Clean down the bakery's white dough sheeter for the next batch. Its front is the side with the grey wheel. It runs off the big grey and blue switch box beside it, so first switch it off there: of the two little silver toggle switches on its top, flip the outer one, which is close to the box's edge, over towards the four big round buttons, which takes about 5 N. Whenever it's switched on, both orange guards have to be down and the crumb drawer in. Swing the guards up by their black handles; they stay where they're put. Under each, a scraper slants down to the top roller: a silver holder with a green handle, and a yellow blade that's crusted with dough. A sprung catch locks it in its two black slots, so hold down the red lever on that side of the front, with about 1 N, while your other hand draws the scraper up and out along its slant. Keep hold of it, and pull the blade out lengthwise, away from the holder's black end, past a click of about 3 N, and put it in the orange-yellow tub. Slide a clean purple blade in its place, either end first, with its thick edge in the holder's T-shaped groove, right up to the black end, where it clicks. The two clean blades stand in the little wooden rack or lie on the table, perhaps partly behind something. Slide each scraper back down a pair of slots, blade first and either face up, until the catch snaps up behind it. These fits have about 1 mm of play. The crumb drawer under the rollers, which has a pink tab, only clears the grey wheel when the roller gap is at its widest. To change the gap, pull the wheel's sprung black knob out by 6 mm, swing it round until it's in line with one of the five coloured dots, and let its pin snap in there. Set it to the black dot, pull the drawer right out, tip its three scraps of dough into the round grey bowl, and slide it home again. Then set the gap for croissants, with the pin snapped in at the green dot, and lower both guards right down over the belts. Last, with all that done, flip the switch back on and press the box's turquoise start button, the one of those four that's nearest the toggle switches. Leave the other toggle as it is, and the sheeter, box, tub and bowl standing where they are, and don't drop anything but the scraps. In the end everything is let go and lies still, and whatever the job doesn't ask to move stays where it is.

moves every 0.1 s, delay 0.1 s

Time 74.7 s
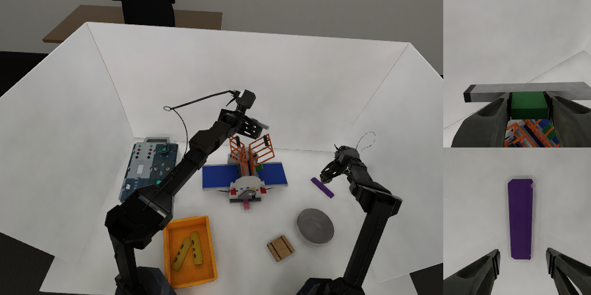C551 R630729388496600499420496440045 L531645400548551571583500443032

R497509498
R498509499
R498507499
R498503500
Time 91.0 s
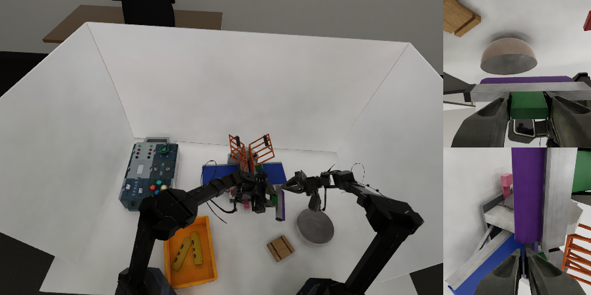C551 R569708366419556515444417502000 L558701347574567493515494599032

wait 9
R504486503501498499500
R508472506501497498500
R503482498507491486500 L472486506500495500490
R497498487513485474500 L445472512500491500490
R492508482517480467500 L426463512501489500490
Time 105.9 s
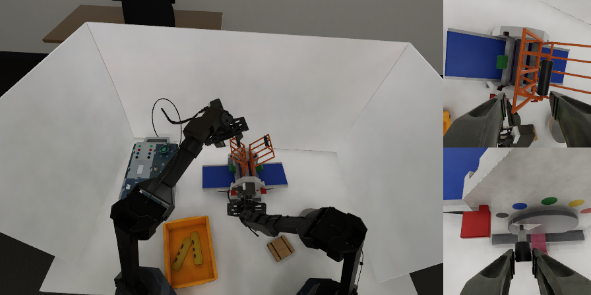C551 R529725358495573568600502504015 L515659385524592530593469518043

R498510495498498498521 L511512518506507508500
R498509495498498498516 L501514519504501502500
R497505496 L498515520503499500500
R496504497 L496509516503499500500
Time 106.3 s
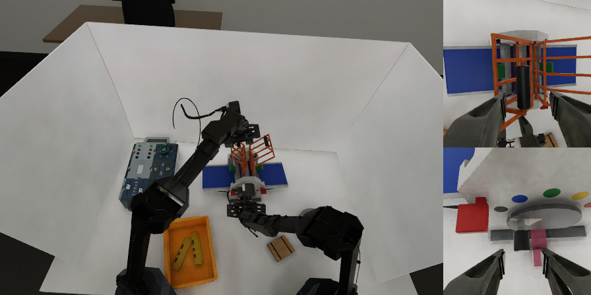C551 R529727358496575567600502504035 L523665388519592533597478506043

R496504497 L494505512
R497502498 L493501509
R498501499 L492501509
L493501509
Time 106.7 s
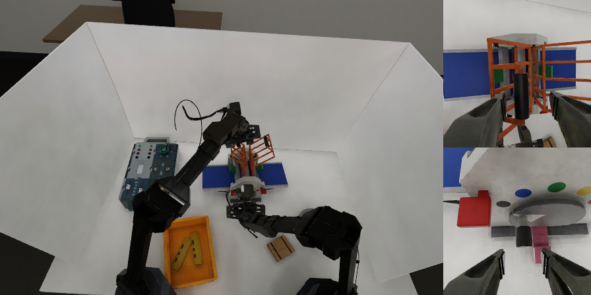C551 R528728357496575566600501506035 L523667388519592533597478506043

L493499509
L494500508
L496498506
L499498503
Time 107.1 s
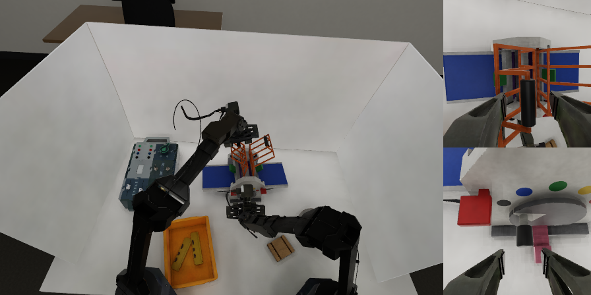C551 R528728357496575566600500506035 L521667390518592534597479507043

L500497502
L500498500
hold
hold
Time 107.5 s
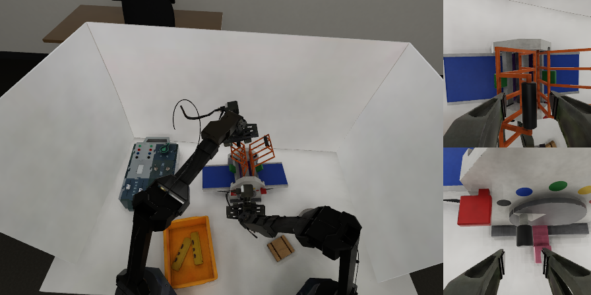C551 R528728357496575566600501506035 L521667391518592535597478506043

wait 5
R506508496504499501500
R513516491508499501500
R522524488509499500500
R526527488510498498500
R519521497507498498500
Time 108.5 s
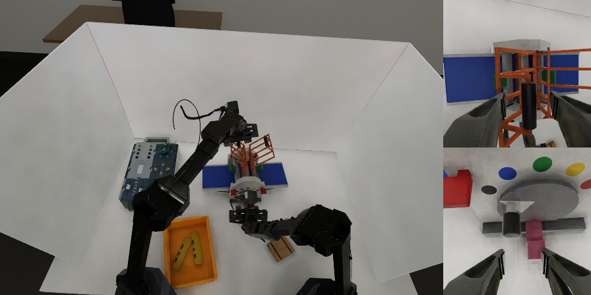C551 R533734355495567574600502505035 L521667391518592535597478506043

R511514505504498499500
R506509510
R505507513
R503503510
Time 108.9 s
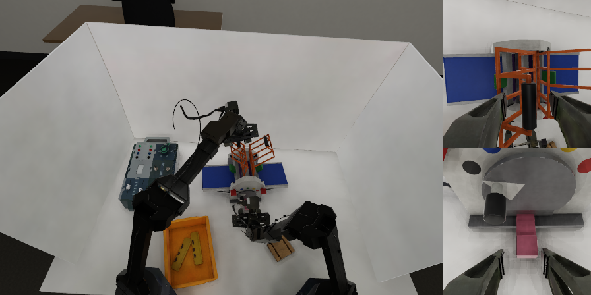C551 R534738357494565576600501508035 L521667391518592535597478506043

R503501505
R504500503
R505501502
R505500502
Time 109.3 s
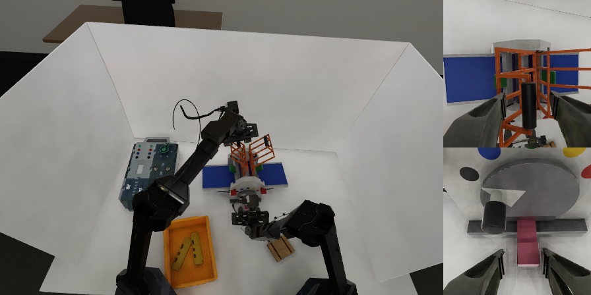C551 R534738358494565576600501508035 L521667391518592535597478506043

R505500502
R504501501
R502500500
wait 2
R501500500500500500465
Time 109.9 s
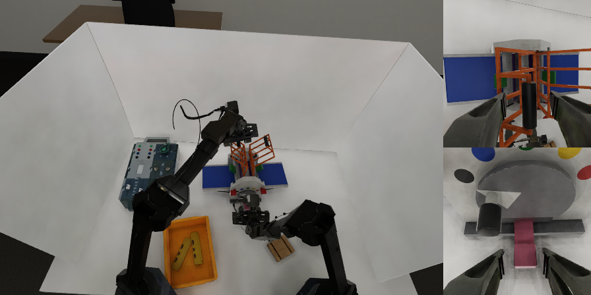C551 R534738358494565576600501507035 L521667391518592535597478506043

R501500499500500500465
R501500499500500500479
R501500500500500500479
R501500499500500500479
R498501488500499500490
R496500476
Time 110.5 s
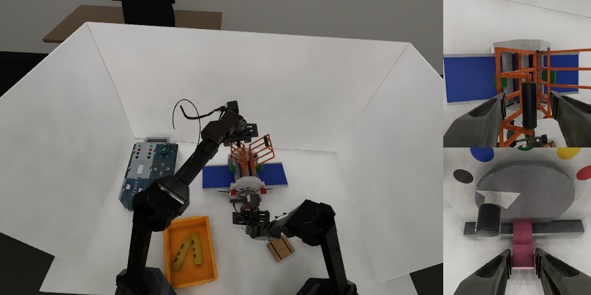C551 R535738358494565576600501507021 L521667391518592535597478506043

R497500466500498500490
R497499461
R498499456499497500490
R498498453499497500490
